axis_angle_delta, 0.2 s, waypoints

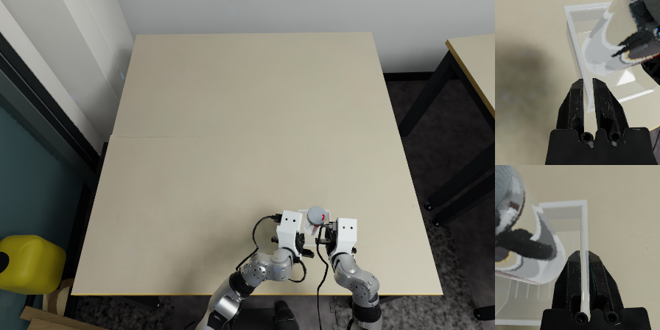R 372 -225 152, 86 2 -52, -4 -99 -11, 5. L 351 -138 161, 63 -43 -65, -28 -90 33, 9. Camera 79 6 1070, 49 0 -87, -3 -100 -1

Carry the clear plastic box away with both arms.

right position: 2.2 2.7 -0.4; rotation: -0.15 0.78 0.61 1.0; gripper: 0.0
left position: 2.0 2.6 -0.2; rotation: 0.01 0.95 0.32 1.0; gripper: 0.0
